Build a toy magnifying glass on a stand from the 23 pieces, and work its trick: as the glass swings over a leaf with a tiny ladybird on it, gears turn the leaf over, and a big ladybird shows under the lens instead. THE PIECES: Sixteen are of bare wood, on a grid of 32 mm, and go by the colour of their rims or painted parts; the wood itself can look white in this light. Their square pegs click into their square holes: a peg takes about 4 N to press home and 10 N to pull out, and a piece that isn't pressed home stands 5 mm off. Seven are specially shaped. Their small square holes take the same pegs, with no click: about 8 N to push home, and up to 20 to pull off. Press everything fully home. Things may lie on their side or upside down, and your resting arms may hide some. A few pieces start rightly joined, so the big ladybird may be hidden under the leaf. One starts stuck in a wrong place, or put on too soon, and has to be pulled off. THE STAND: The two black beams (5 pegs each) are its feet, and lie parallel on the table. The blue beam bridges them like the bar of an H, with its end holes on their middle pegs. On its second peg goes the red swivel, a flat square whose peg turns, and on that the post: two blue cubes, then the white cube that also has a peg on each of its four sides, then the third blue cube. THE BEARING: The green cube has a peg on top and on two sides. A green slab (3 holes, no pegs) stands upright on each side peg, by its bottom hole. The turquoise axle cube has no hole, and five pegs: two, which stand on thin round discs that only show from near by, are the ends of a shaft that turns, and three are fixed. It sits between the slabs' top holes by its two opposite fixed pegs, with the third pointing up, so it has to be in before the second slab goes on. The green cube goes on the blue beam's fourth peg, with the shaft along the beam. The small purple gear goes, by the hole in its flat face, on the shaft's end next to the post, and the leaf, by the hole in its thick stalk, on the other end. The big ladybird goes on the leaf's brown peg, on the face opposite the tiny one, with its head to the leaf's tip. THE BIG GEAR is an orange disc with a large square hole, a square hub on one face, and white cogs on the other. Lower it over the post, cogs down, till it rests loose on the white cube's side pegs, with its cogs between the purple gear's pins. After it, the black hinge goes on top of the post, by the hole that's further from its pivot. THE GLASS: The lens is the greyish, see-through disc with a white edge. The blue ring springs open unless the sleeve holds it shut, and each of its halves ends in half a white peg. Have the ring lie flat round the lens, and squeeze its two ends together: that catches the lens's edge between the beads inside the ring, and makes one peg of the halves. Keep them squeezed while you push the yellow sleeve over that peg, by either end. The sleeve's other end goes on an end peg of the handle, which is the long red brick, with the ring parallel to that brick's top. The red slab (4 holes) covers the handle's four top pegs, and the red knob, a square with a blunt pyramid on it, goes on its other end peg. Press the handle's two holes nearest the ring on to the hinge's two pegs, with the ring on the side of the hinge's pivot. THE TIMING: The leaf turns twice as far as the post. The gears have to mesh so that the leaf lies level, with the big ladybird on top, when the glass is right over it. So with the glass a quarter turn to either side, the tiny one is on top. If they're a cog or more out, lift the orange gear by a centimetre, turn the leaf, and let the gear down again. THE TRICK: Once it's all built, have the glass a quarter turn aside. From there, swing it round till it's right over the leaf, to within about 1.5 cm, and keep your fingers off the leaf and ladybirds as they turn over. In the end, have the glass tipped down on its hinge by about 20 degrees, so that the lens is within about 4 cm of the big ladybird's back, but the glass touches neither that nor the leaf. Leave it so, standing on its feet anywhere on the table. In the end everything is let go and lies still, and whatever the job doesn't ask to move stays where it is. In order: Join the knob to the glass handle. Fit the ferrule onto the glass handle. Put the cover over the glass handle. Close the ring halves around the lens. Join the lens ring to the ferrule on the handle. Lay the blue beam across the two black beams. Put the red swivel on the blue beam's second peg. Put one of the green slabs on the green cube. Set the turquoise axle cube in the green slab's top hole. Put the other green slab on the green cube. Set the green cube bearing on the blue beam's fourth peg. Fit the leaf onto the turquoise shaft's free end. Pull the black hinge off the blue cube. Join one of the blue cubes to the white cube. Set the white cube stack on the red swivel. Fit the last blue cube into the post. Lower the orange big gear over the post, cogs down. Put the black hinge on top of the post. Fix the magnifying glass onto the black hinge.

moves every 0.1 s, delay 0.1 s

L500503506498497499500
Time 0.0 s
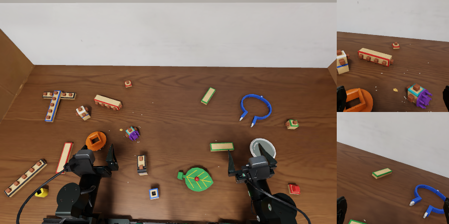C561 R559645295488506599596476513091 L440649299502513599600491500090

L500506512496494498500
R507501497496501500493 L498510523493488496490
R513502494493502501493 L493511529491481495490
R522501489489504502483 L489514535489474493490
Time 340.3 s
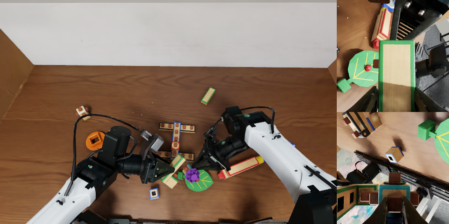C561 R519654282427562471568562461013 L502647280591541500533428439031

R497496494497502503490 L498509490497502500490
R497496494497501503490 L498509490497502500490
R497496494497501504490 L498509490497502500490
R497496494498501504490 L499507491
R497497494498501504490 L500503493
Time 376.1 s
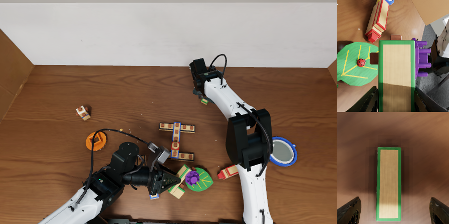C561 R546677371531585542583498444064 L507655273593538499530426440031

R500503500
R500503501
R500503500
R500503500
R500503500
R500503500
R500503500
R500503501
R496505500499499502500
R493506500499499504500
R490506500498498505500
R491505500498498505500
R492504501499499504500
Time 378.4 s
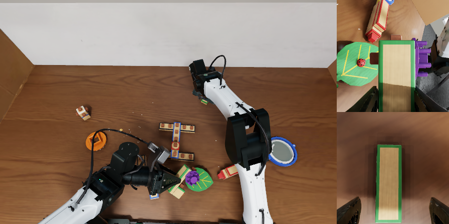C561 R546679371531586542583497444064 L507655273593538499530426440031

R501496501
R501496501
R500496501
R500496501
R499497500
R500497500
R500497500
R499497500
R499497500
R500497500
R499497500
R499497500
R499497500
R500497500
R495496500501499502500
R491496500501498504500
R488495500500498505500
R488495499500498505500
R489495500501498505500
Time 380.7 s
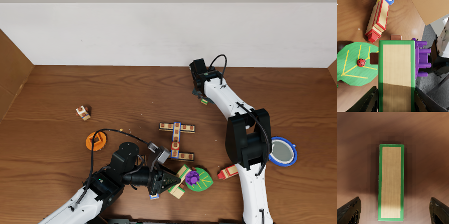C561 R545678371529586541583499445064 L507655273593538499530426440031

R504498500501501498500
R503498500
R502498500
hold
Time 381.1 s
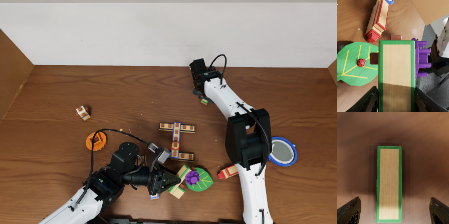C561 R545678371530586542583498445064 L507655273593538499530426440031

hold
hold
R505504503501501499500
R510509506501502498500
R510514507500501499495
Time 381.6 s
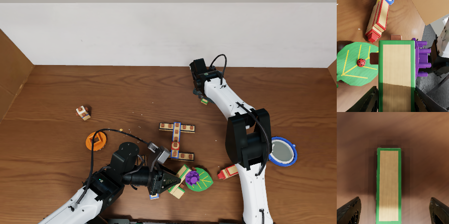C561 R546678371531585543583498444064 L507655273593538499530426440031

R508520506499500499495
R503519505
R500517503
R500514504
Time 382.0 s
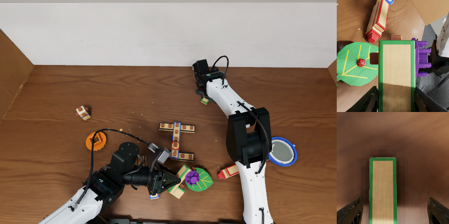C561 R549681373532585543582497443060 L507655273593538499530426440031

R500513505
R500511504
R501511504
R500511505
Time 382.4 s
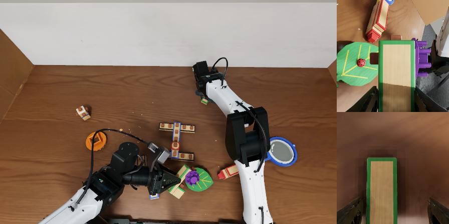C561 R550684374533585542582497443060 L507655273593538499530426440031

R501511505
R500510504
R499508503
R498505503
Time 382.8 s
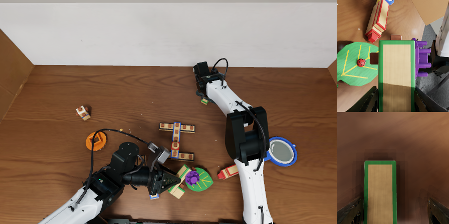C561 R550685375533585542582496443060 L507655273593538499530426440031

R497505502
R497505502
R498506502
R498506502
R498505502
R498506502
R498506502
R498505502
R498506502
R498506502
R493509502499498504500
R490511502498498506500
R487513502498497507500
R489513502498497506500
R492511501498498504500
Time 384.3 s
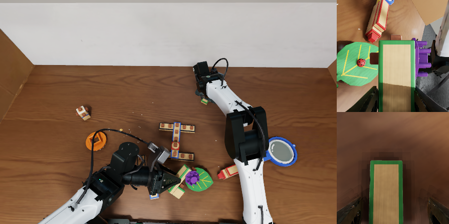C561 R549686375530586542583499444060 L507655273593538499530426440031

R493509501499499503500
R500503500500500500500
R506498500501501497500
R505499500500501497500
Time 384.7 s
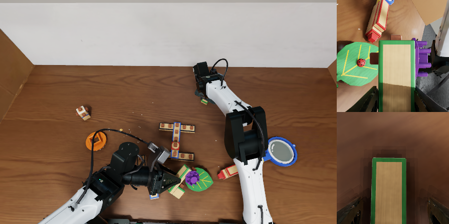C561 R549687376529586542583499444060 L507655273593538499530426440031

R504500499
R502500499
hold
hold
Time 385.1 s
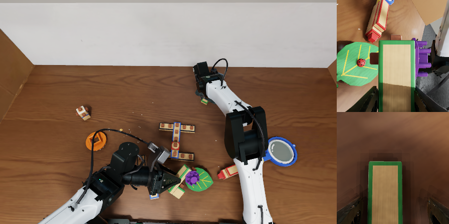C561 R550687376531585542583498444060 L507655273593538499530426440031

hold
R496502498499499502500
R492504497498498504500
R489505497498497505500
R489505497498497505500
R491504497498498504500
R492504497499498503500
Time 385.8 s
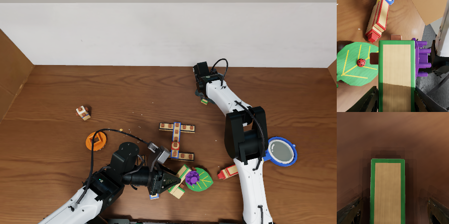C561 R549687376529586542583499444060 L507655273593538499530426440031

R496502498499499501500
R499501499500500500500
R502500499500500499500
R505499500501501497500
R505499500
R504499500
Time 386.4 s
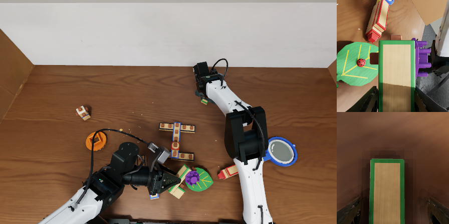C561 R549687376530586542583498444060 L507655273593538499530426440031

R502500499
hold
hold
hold
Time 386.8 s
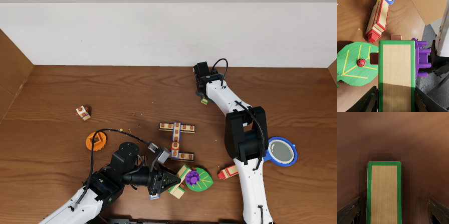C561 R550687376531585542583498444060 L507655273593538499530426440031

R505499501501501498507
R511498501501502495507
R511499501501502495500
R507500500500502497500
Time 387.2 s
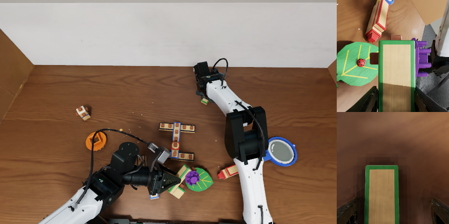C561 R551686376534584543582496443065 L507655273593538499530426440031

R499493494
R492486488499500499500
R488478485
R487469484
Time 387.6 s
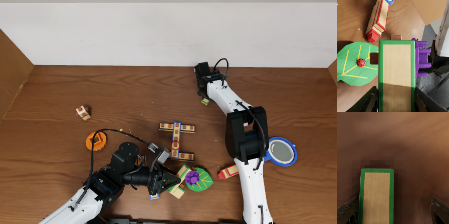C561 R553686374537584540581492442066 L507655273593538499530426440031

R485464490504500501500
R488466495505501502500
R492475497504501502500
R494484497503502501500
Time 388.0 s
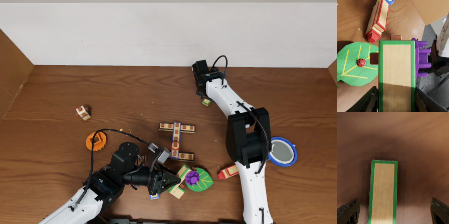C561 R551680372537584541582492443066 L507655273593538499530426440031

R494487498502501501500
R494487498502501501500
R493487499503501502500
R493486500503501502500
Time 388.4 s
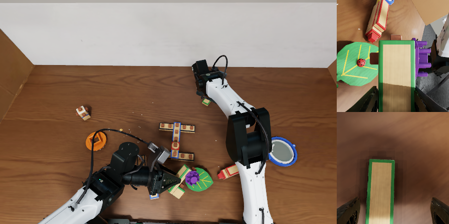C561 R551680371537584540581491442066 L507655273593538499530426440031

R493486499503501502500
R493486500503501502500
R493486500503501502500
R493486500503500502500
R493486500503500502500
R493486500503501502500
R493486500503501502500
R492476501505501502500
R492466502506502502500
R490464503506502506500
R488463507508503509500
R490480507506502508500
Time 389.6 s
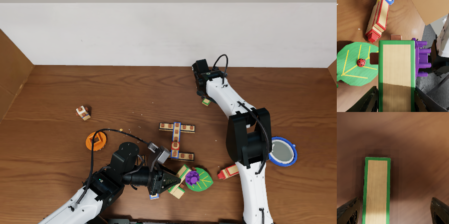C561 R551678370538584539580491441066 L507655273593538499530426440031

R494499505503502507500
R493501504502501505500
R494500502501501504500
R495501501501501504500
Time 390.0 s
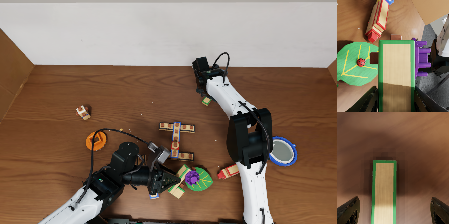C561 R550677372535584541580495441066 L507655273593538499530426440031

R495500501501501504500
R495500501501501504500
R496501501500501503500
R496500501500501503500
R496500501501501503500
R496500501501501503500
R496500501501501503500
R496500501501501503500
R496500501501501503500
R496500501501501503500
R492501501500501506500
R489502501500501508500
R488502501500500508500
R490500501500500506500
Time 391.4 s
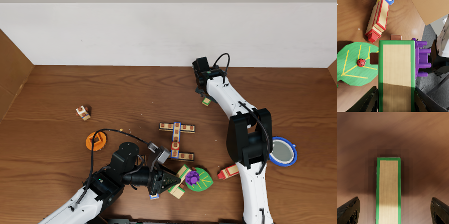C561 R549678372532586540580498440066 L507655273593538499530426440031

R493499502500500504500
R498498502501500501500
R502497502501500498500
R505497501501501496500
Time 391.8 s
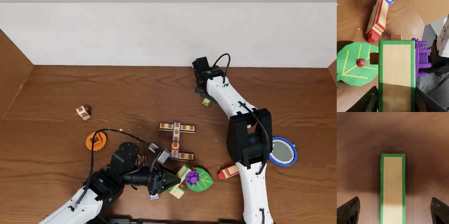C561 R548678372530587540580500440066 L507655273593538499530426440031

R506497501501501496500
R505497501501500496500
R503498501
R503498500
